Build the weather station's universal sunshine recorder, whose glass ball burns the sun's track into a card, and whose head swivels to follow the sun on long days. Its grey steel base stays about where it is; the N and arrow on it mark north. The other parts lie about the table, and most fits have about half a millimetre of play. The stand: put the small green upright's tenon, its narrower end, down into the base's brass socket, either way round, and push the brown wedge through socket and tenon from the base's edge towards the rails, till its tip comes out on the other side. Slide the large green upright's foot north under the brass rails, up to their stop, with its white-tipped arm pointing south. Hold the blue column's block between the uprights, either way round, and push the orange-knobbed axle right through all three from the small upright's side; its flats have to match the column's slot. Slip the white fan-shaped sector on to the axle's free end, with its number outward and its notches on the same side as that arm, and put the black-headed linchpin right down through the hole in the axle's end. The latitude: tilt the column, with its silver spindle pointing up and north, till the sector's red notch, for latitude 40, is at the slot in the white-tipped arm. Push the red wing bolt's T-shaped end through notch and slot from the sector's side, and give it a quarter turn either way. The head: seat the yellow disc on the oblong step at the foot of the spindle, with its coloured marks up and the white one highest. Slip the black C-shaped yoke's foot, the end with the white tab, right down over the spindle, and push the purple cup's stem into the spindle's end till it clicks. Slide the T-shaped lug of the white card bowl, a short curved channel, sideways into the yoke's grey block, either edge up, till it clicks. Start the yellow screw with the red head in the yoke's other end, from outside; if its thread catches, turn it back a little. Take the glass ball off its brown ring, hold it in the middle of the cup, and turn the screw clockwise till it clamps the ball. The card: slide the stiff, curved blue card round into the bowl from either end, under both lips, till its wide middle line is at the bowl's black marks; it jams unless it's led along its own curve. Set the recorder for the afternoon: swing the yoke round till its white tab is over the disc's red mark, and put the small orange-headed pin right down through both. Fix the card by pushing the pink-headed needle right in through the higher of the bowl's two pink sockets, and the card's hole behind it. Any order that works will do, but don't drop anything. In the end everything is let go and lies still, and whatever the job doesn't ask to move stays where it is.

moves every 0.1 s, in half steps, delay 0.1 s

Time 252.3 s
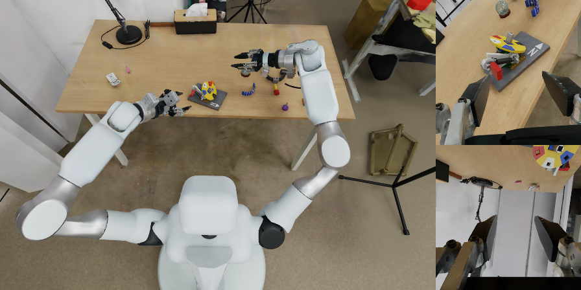C561 R518672440412534532470512405046e601676332 L470694407558550565554536424061e384659278

R527486509491514535500
R525488507489512536500
R524492505489512534500
R525494507491514535500
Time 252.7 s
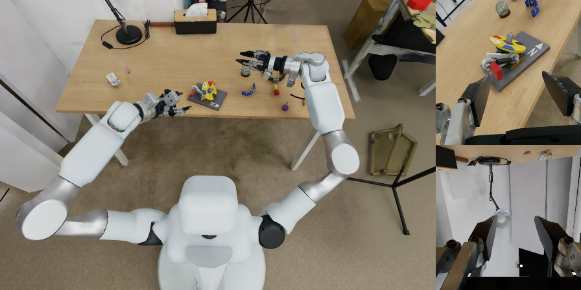C561 R524668443409510540459494409046e611686328 L470694407558550565554536424061e384659278

R525492505491516535500
R522496504489516533500e535528468
R522494504491516533500e531524470
R521498506489516533500
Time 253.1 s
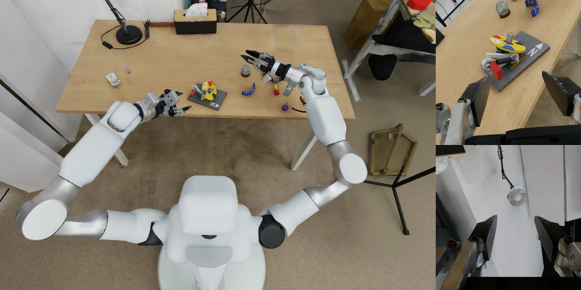C561 R529665445415490551452477415046e619693322 L470694407558550565554536424061e384659278

R523502507489516533500
R521498506489516533500
R520500504489516533500
R522500504489516533500
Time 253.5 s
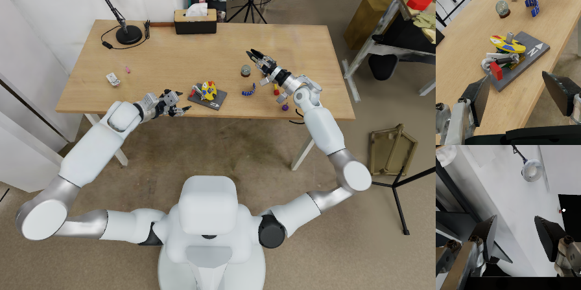C561 R535664448427474563450458424046e624698318 L470694407558550565554536424061e384659278

R522502504487516532500
R521502506487518532500
R520502504487516532500
R518506504487516532500
